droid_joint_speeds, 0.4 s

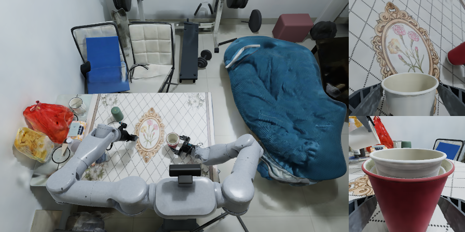R joints -24 -61 -47 -84 67 -44 -16, 387 47 54, 49 84 -22, 86 -51 0, 76. L joints 24 -6 -1 -102 -86 43 -15, 389 298 138, 30 -41 -86, -38 -88 28, 70. Camera -103 35 1315, 48 0 -88, -1 -100 -1

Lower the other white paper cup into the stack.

[0.00, 0.00, 0.00, 0.00, 0.00, 0.00, 0.00, 0.16, 0.02, 0.08, -0.01, -0.33, -0.01, -0.40, -0.03, 0.23]
